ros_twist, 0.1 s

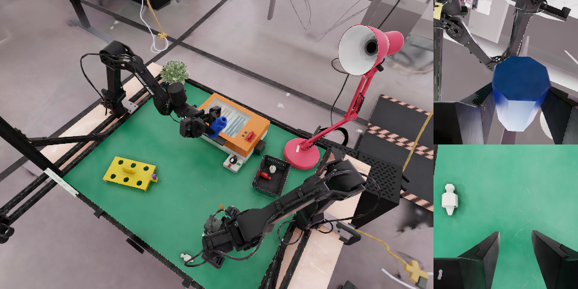R -222 -231 71, -4 45 -89, 100 8 0, 32. L 31 -63 247, -17 -98 14, 93 -20 -31, 38. Camera -389 -344 914, 46 31 -83, 55 -83 0

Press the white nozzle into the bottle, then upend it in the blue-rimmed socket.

right_twist: {linear: {x: -0.057, y: 0.004, z: -0.005}, angular: {x: 0.07, y: 0.03, z: 0.03}}
right_gripper: {position: 0.032}
left_twist: {linear: {x: 0.000, y: 0.000, z: 0.000}, angular: {x: 0.00, y: 0.00, z: 0.00}}
left_gripper: {position: 0.000}
